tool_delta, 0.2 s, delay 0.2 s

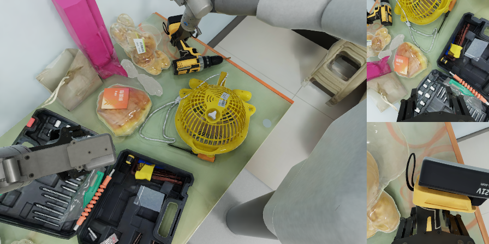R -14 699 657, -22 93 30, 85 2 53, 44. L -189 437 139, 24 86 45, 22 40 -89, 49. Camera 758, 0 91 41, 100 0 0

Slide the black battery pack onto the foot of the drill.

R494501514500499499456 L500500500500500500501
